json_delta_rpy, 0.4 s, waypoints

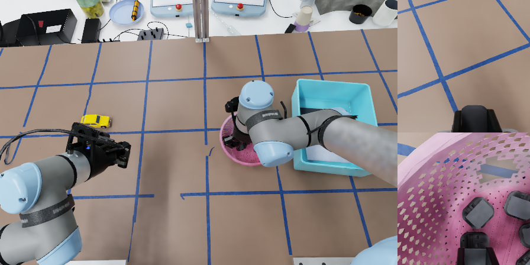R 469 -126 34, 0 0 -100, 20 -98 0, 23. L 421 235 177, 56 -27 -78, -40 -92 3, 25. Camera 167 -10 806, 42 4 -91, -2 -100 -5

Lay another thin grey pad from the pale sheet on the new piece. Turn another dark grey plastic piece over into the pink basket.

{"right": {"position": {"x": 5.0, "y": 0.8, "z": -3.3}, "rotation": {"roll": 0.0, "pitch": 0.0, "yaw": 0.5}, "grip": 0.14}, "left": {"position": {"x": 3.1, "y": -33.3, "z": 12.1}, "rotation": {"roll": -3.7, "pitch": -8.7, "yaw": -1.0}, "grip": 0.00}}
